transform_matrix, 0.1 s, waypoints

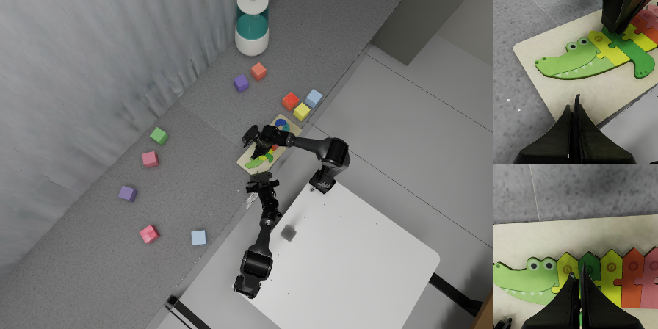R 300 -209 35, 15 0 -99, -8 -100 -2, 0. L 237 -109 17, 63 -45 -63, -61 -79 -5, 0. Camera 80 183 1365, 17 -22 -96, -79 -61 0
right matrix: 0.986 -0.079 0.149 0.300 -0.080 -0.997 0.005 -0.209 0.148 -0.016 -0.989 0.035; gripper: 0.000
left matrix: 0.473 -0.613 0.633 0.237 -0.418 -0.788 -0.451 -0.109 0.775 -0.051 -0.629 0.017; gripper: 0.000

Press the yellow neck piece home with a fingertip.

right matrix: 0.991 -0.059 0.119 0.302 -0.060 -0.998 0.001 -0.200 0.118 -0.008 -0.993 0.035
left matrix: 0.480 -0.603 0.637 0.237 -0.415 -0.796 -0.441 -0.107 0.773 -0.052 -0.633 0.015
